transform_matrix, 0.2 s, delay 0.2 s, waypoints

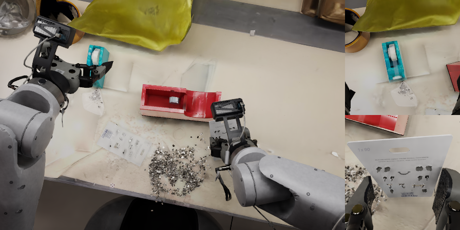R 344 -110 82, 38 22 -90, 36 -93 -7, 69. L 452 245 215, 79 -11 -60, -14 -99 -1, 121. Camera 233 4 926, 17 3 -99, 19 -98 0
right matrix: 0.850 0.360 0.385 0.344 0.297 -0.930 0.215 -0.110 0.435 -0.069 -0.898 0.082; gripper: 0.069
left matrix: 0.593 -0.144 0.792 0.452 -0.096 -0.990 -0.108 0.245 0.799 -0.012 -0.601 0.215; gripper: 0.121

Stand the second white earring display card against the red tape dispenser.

right matrix: 0.772 0.288 0.566 0.341 0.176 -0.953 0.245 -0.061 0.610 -0.090 -0.787 0.086; gripper: 0.064
